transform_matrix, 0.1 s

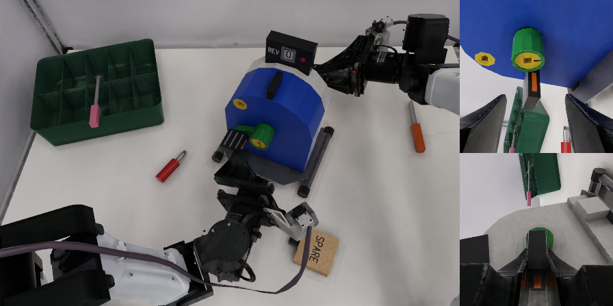R 487 -123 174, 38 89 -26, -10 -24 -97, 16. L 287 16 149, 94 -34 -5, -17 -31 -93, 60. Camera -3 6 703, 50 7 -86, 4 -100 -5
right matrix: 0.917 -0.104 0.385 0.487 -0.399 -0.237 0.886 -0.123 -0.001 -0.966 -0.259 0.174; gripper: 0.016
left matrix: -0.303 -0.167 0.938 0.287 -0.886 -0.314 -0.342 0.016 0.352 -0.935 -0.053 0.149; gripper: 0.060

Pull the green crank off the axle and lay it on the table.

right matrix: 0.916 -0.105 0.386 0.487 -0.400 -0.238 0.885 -0.123 -0.001 -0.966 -0.260 0.174; gripper: 0.004
left matrix: -0.309 -0.154 0.939 0.299 -0.877 -0.335 -0.344 0.010 0.367 -0.930 -0.032 0.157
